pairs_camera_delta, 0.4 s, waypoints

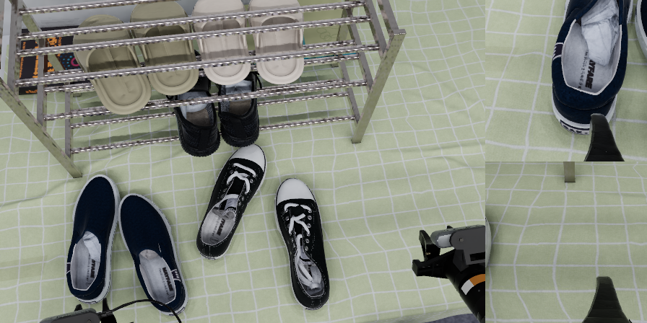R 341 129 863, -12 -45 89, 99 -14 6, 42. L -265 262 872, -20 -44 87, 97 -19 13, 39. Camera 1017, 0 -41 -91

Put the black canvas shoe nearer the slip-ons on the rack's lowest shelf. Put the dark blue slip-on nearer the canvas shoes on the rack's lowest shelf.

R: position x=-123 y=-79 z=+13 rotation rx=-23.2 ry=-2.6 rz=+8.7 grip=-6 | L: position x=+63 y=-9 z=+6 rotation rx=-20.5 ry=+7.5 rz=-14.8 grip=-10
